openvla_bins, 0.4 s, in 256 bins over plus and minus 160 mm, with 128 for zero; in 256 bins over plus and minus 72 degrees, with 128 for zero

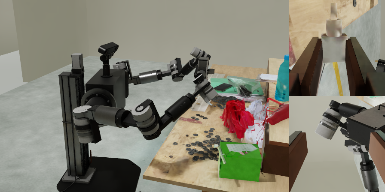R 326 -150 1769, 27 -25 93, -3 96 27, 42. L 306 -16 1937, -32 76 -56, -32 -64 -70, 15. Base. Head -18 22. Camera 802, 0 -94 -34

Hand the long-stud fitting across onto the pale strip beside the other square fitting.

128 128 128 128 128 128 146 147 163 226 173 133 111 32 128 128 128 128 128
